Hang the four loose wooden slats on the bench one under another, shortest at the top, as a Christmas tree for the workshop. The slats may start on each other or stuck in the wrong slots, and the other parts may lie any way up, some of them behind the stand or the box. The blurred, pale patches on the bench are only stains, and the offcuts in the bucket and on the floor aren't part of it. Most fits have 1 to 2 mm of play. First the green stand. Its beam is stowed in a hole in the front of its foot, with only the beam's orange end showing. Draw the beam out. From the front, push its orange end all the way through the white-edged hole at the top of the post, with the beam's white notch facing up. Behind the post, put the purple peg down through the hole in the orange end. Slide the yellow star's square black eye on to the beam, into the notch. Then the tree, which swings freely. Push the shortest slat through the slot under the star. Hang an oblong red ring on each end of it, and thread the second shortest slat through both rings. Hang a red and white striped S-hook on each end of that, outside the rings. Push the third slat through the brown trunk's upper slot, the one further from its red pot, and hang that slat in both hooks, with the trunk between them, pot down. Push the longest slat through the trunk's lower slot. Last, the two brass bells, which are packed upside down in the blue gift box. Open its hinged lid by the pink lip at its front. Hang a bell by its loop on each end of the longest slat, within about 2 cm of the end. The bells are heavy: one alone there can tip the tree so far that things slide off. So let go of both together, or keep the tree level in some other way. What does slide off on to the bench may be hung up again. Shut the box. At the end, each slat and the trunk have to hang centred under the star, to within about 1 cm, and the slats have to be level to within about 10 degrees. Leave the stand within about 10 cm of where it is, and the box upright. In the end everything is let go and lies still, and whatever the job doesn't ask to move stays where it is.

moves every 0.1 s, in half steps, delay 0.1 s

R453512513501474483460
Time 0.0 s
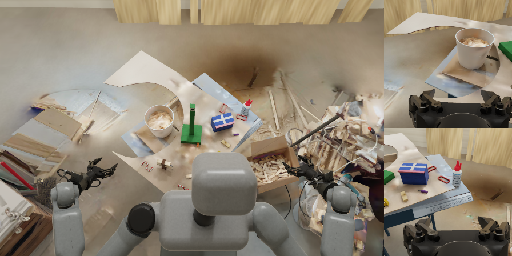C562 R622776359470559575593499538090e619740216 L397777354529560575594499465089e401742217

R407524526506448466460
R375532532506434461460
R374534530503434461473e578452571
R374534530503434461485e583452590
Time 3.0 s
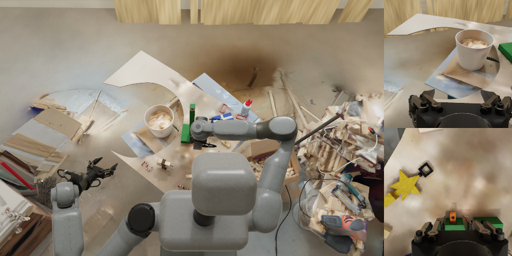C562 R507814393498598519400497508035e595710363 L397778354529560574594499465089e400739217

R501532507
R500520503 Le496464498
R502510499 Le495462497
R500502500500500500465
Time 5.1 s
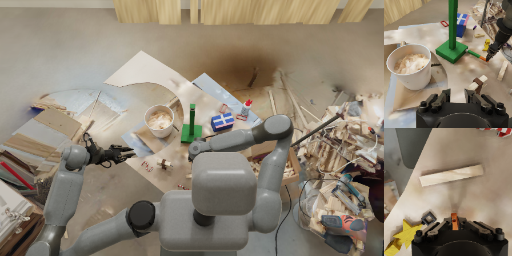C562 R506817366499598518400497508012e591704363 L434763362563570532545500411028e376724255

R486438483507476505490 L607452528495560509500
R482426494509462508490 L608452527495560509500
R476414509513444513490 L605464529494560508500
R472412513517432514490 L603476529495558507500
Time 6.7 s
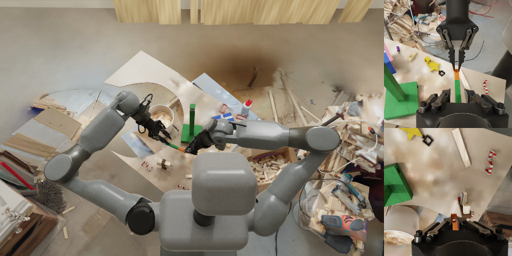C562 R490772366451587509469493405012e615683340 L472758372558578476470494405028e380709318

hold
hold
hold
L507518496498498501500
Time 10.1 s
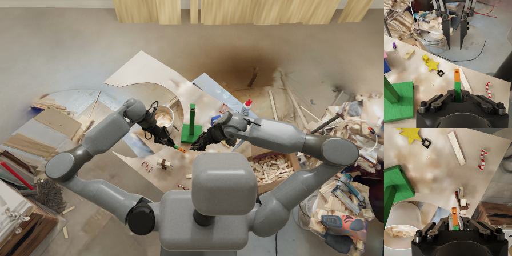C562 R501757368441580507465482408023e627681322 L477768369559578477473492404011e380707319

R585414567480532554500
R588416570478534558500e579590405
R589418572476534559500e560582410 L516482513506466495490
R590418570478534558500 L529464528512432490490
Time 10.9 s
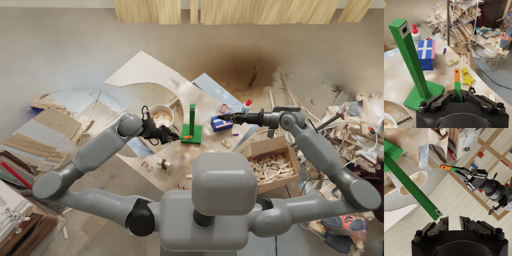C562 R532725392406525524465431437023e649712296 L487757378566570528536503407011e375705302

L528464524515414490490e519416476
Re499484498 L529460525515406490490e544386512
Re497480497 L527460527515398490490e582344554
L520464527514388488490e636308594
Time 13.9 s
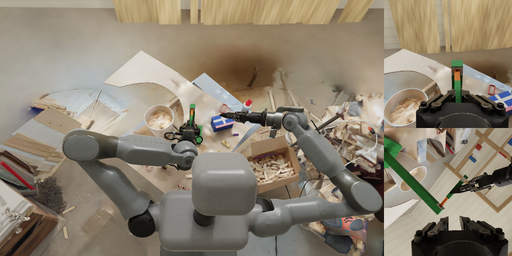C562 R532725392406525525465431437023e650712294 L500741394505551586600503492011e412665328

hold
R520544512475516498508 L502500512
R542586525448532494508 L504498523
R553606526437538493506 L503500529
R553602526438540492500 L502500530503502500490e494516515
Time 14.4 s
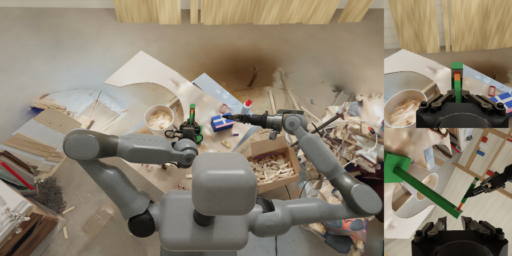C562 R539739396413537532454417468030e650712292 L500741397505551586600503492011e412666329

R553604526438540492500 L501500526e494518515
R553602526438538492500 L501500523
R556608529436538489500 L503498519
R557612531436538486500 L501498517
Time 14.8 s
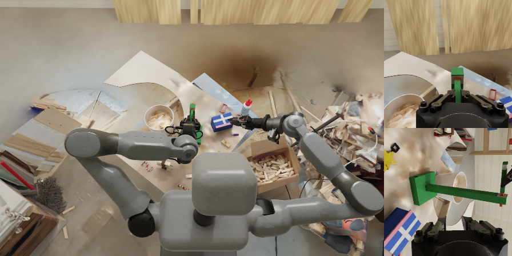C562 R549759402424555535449417522031e647704295 L500741402506551586600503491011e411668330

R559618526436538486500e463426571 L502498512500500500514
R560620525434538487500e458446584 L501498504500500500511
R553614526434538490500 L500488484500500500509e493506498
R556614529436538489500 L499480464e489502491
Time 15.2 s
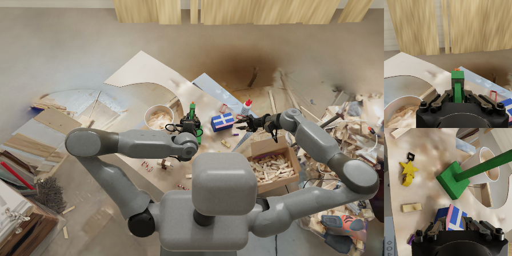C562 R560781407437574524458442570031e639691310 L500740402505551586600504492021e409669329

R556616529434536487500e437490618 L496474454500510497500
R557618528434538487500e438520622 L486470452503518497500
R551614530437538490500 L467474460506536492500
R552616527436538489500 L456478466508552491500
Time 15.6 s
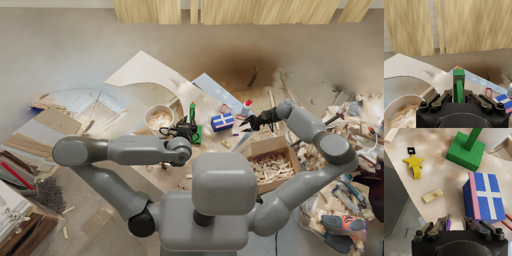C562 R571802412445584503480483597031e628690331 L498733394520548586597501477021e396679317

R532574520462522492500 L430494475507562489500
R509534511489504496500 L426498484510570487500
R498504501 L413514489507572484500e439714343
L404528492507578484500e476656382
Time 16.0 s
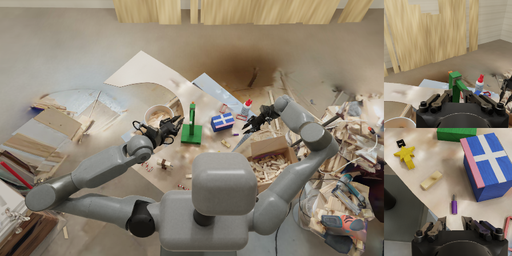C562 R575812415448585494489501599031e620696343 L488730390558538572578498438021e372710293

L388552487507588486500e491598421
L368572483508600488500e497540469
L350596477509610489500e503484529
L337622470511620491500
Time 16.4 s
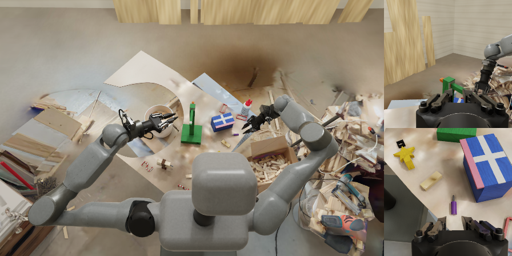C562 R575812415448585494489501599031e620696343 L480729391586525545548497412021e370720287

L355618470508592501500e514444588
L380606475506562508500e512460568
L420574489502530509500e508482538
L471526506498504504500
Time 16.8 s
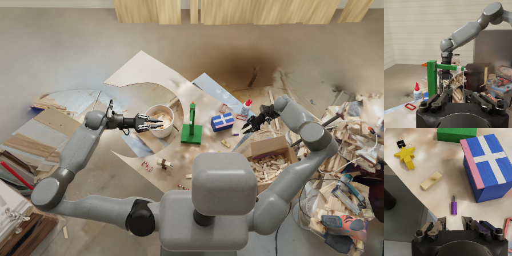C562 R575812415448585494489501599031e620696343 L461744388597523509510500400021e372715295

hold
hold
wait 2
R487518500
R477534501
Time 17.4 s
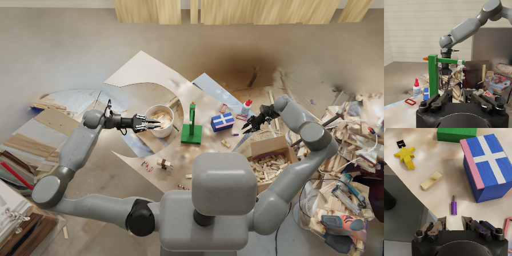C562 R575813415448585494489500599031e620697343 L461744388597524509509500400021e372714296

R472542498
R473540496
R476534496
R481530495
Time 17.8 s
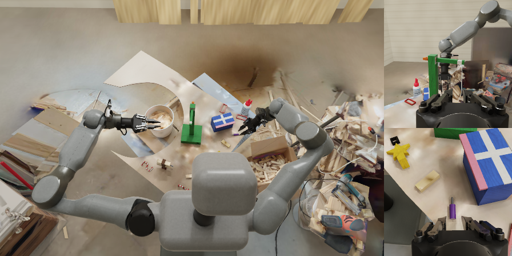C562 R570820415448585494489500599031e618699346 L461744388597524509509500400021e372714296

R487518497500500500469
R495508497500500500469
R499500498500500500480
R499500498500500500489
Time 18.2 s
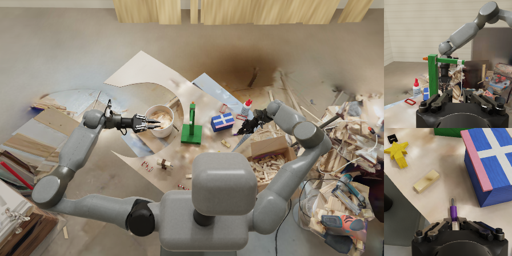C562 R568822415448585494489500599012e617700347 L461744388597524509509500400021e372714296

R499500498500500500489
R499500498500500500489
R496472501503498500490
R494442502506494498490
R481414505517484496490
R470404507528476492490e514442457
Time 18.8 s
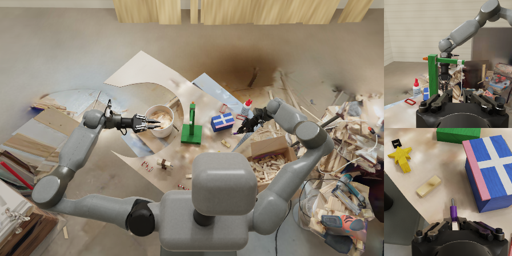C562 R567813415450586495483496599012e618694343 L461744388597524509509500400021e372714296

R451392507538464489490e513434450
R437380511545456488490
R428374511548450486490
R427374509550450484490
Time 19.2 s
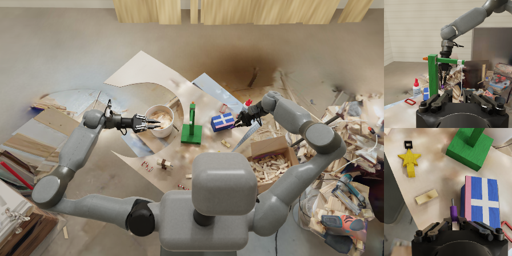C562 R557793417458590508455472585012e620682334 L461744388597524509509500400021e372714296

R427374506551450486490e502446446
R429374505550450484490e506458448
R427376506551450483490
R424378506553450482490
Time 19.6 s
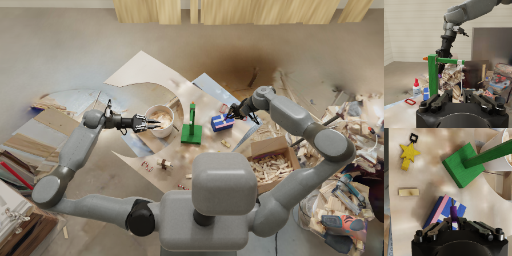C562 R544769419463589527426455549012e619671325 L461744388597524509509500400021e372714296

R416386500552452478490
R412392498552454472490
R405398493554456468490e468458477
R403400490554458465490e462458480
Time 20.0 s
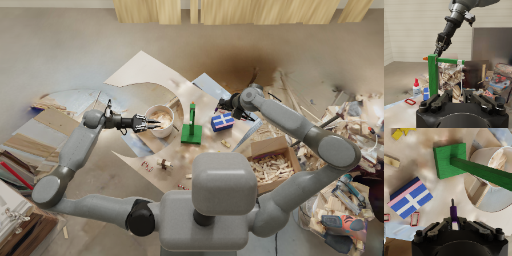C562 R528748420468582548408461506012e614663319 L461744388597524509509500400021e372714296

R399404485554458465490
R399408488557458465490
R410428486555454475490
R422446482550452482490
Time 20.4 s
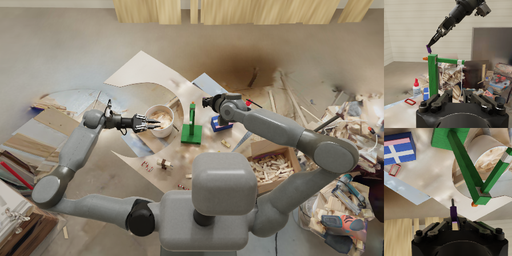C562 R509729419466564569407488466012e610658315 L461744388597524509509500400021e372714296

R448476481546448496490
R458492481542442507490e582570514
R491516489518468506490e563558515
R509518498501494504490
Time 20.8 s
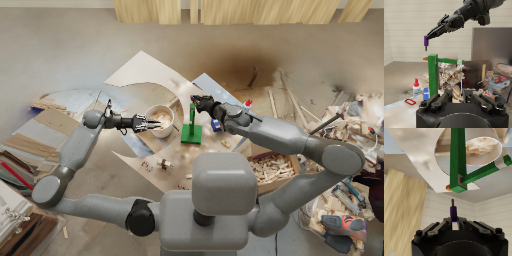C562 R500726416443545569424503435012e616662315 L461744388597524509509500400021e372714296

R503504500
hold
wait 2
R501504502497500500490
R501508502496500501490
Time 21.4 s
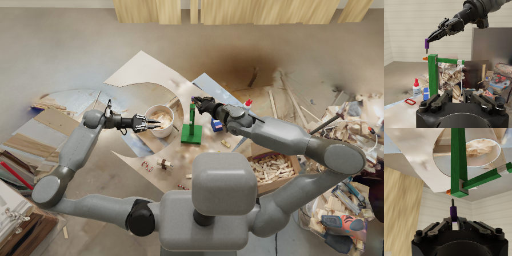C562 R500726416443545569424502435012e619665316 L461744388597524509509500400021e372714296

R503508503494500502490
R503510503
R503508503
R501510502
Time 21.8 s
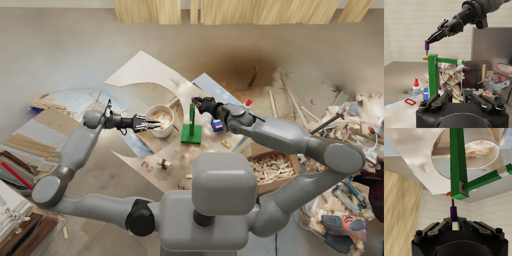C562 R500727416443546568424500435012e619665317 L461744388597524509509500400021e372714296

R501512502
R501512502
R502512499
R502512499
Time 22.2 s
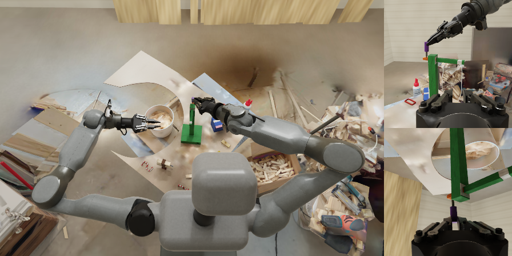C562 R500729416442546568424500435012e619666318 L461744388597524509509500400021e372714296

R500512500
R501512502
R501514502
R502514499
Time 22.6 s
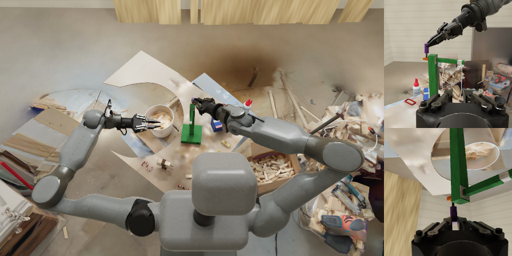C562 R500730417442546568424500435012e619666318 L461744388597524509509500400021e372714296

R502516499
R500500500500500500490
hold
hold
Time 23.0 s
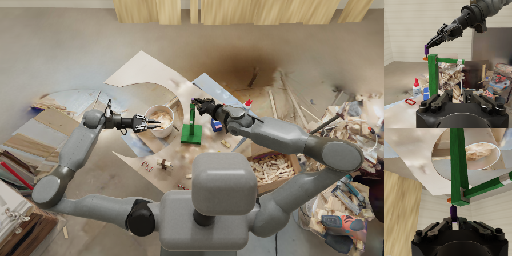C562 R500730417442546568424500435012e619666318 L461744388597524509509500400021e372714296

hold
R499488498
R499476498
R497478500
R498488501
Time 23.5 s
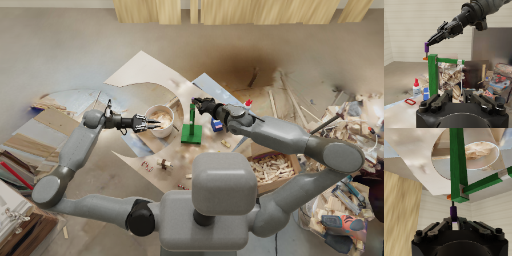C562 R500727417443546568424500435012e619666317 L461744388597524509509500400021e372714296

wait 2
R500502500
R502504499
R502508499
R500512500
R501512502
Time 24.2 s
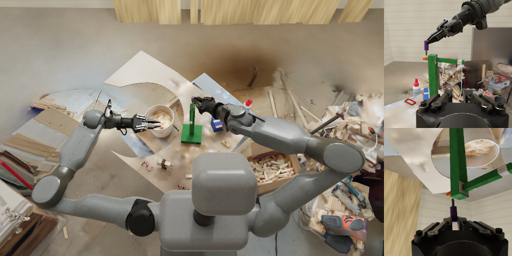C562 R500728416442545568424500435012e619666317 L461744388597524509509500400021e372714296

R503514500
R503514500
R503514500
R503514500
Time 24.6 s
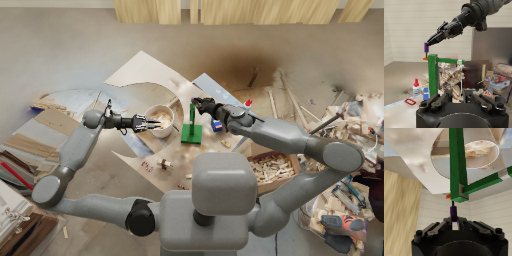C562 R500729416442545568424500435012e619666318 L461744388597524509509500400021e372714296

R503514500
R503516500
R500500500
R500500500500500500490
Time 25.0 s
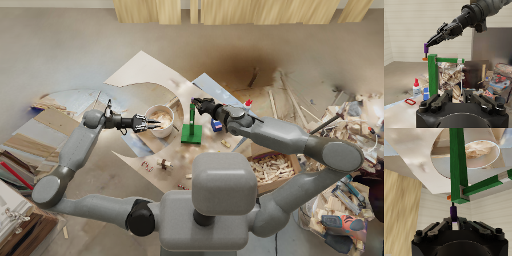C562 R500730417442545568424500435012e619666318 L461744388597524509509500400021e372714296

hold
hold
R500490500
R502478499
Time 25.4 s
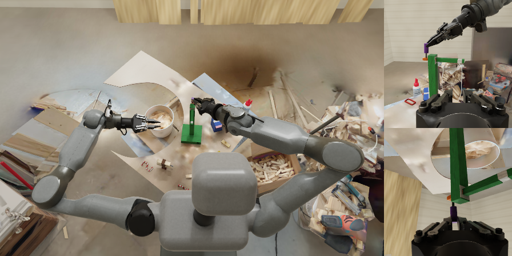C562 R500729417442545568424500435012e619666318 L461744388597524509509500400021e372714296

R499480498
R498488501
hold
hold
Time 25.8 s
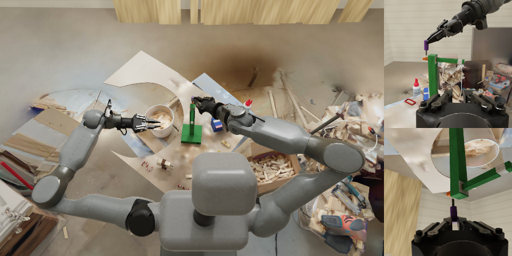C562 R500727416442545568424500435012e619666317 L461744388597524509509500400021e372714296

R502502499
R503506500497500500490
R503510500
R504510502
R503514500
R503512500
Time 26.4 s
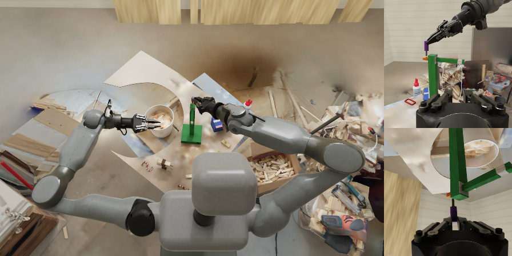C562 R500728417442545568424499435012e619666317 L461744388597524509509500400021e372714296

R503514500
R501514502
R503514500
R503514500
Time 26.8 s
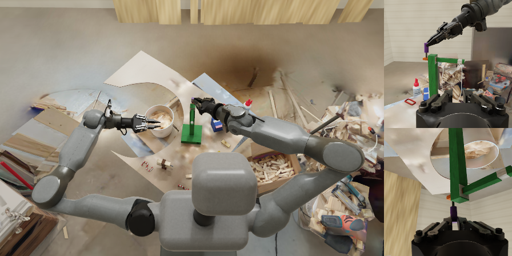C562 R500729417442545568424499435012e619666318 L461744388597524509509500400021e372714296

R503516500
R503518500
R500500500500500500490
hold
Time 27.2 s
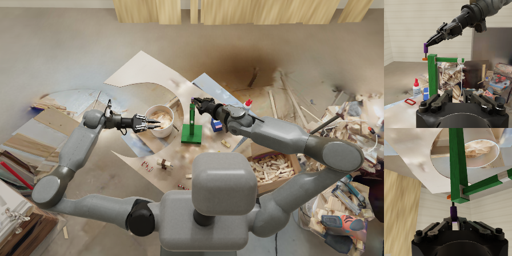C562 R500729417442544568424499435012e619666318 L461744388597524509509500400021e372714296

hold
hold
R500490500
R500478500
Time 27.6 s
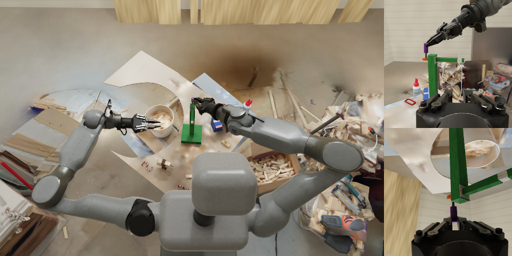C562 R500729417442545568424499435012e619666318 L461744388597524509509500400021e372714296

R499480498
R498488501
hold
hold
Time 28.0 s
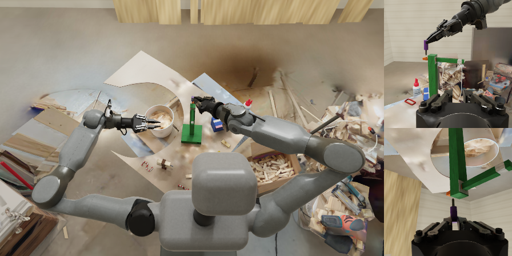C562 R500727417442545568424499435012e619666317 L461744388597524509509500400021e372714296

R502502499
R502506499
R504510499
R506510500
R504512502
R501512502
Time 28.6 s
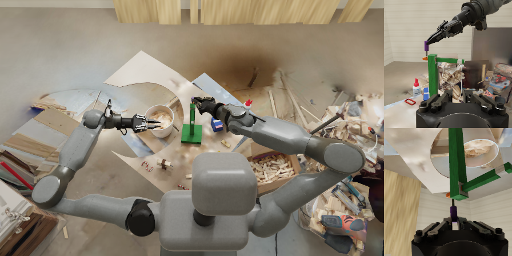C562 R500728416441544568424499435012e619666317 L461744388597524509509500400021e372714296

R503512500
R503512500
R501512502
R501512502
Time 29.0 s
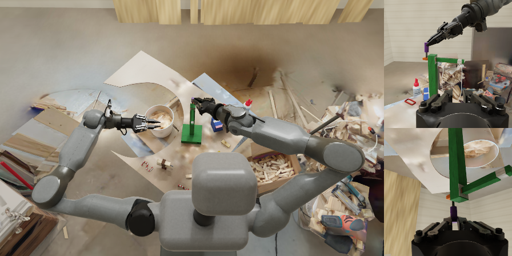C562 R500729417441544568424499435012e619667318 L461744388597524509509500400021e372714296

R501514502
R503516500
R500500500500500500490
hold
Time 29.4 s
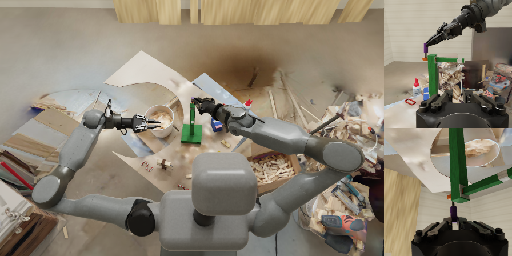C562 R500729417441544568424499435012e619667318 L461744388597524509509500400021e372714296

hold
hold
R500490500
R500478500
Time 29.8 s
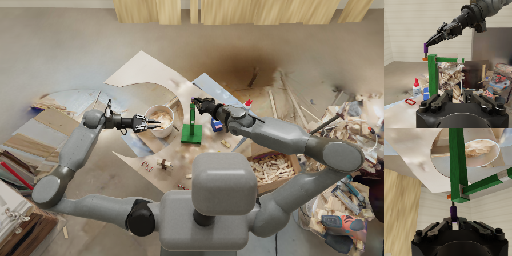C562 R500729417442544568424499435012e619667318 L461744388597524509509500400021e372714296

R499478498
R498486501
hold
hold
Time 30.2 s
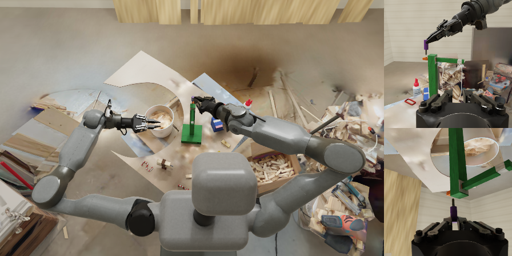C562 R500727417441544568424499435012e619666317 L461744388597524509509500400021e372714296

hold
R502504499
R503510500499500498490
R503514500
R503514500
R501510502
R501508502
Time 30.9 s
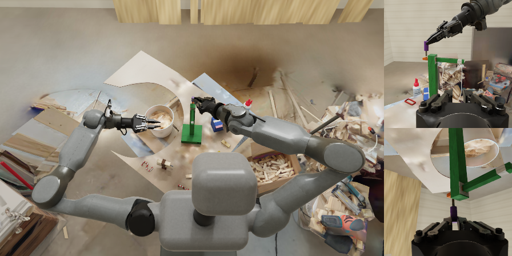C562 R500728417442545568424499435012e619666317 L461744388597524509509500400021e372714296

R503506500
R503504500
hold
hold
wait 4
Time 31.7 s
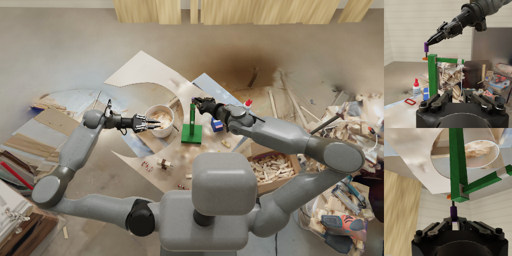C562 R500729417442545568424499435012e619666318 L461744388597524509509500400021e372714296

R503500500
hold
R503502500
R501504502
R501506502
R500508500
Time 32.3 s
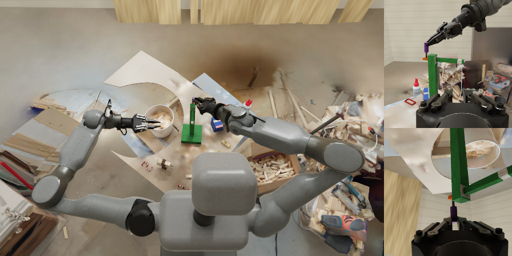C562 R501729417442545568424499435012e619667318 L461744388597524509509500400021e372714296

R500510500
R500510500
R500512500
R500512500
